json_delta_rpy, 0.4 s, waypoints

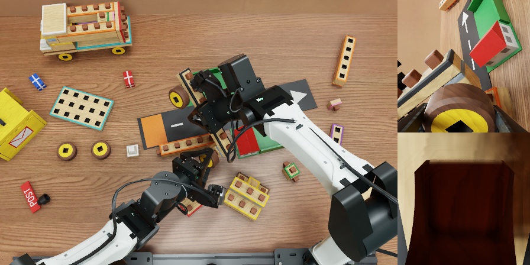R 342 37 154, 17 65 -74, 68 -62 -39, 27. L 239 11 131, 67 -65 -36, -45 4 -89, 51. Camera 31 40 899, 34 -1 -94, -2 -100 0

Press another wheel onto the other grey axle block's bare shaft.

{"right": {"position": {"x": -0.1, "y": -0.2, "z": -0.1}, "rotation": {"roll": 0.0, "pitch": 0.1, "yaw": 0.0}, "grip": 0.00}, "left": {"position": {"x": -0.8, "y": -0.8, "z": 1.0}, "rotation": {"roll": -0.6, "pitch": -0.1, "yaw": -0.2}, "grip": 0.12}}
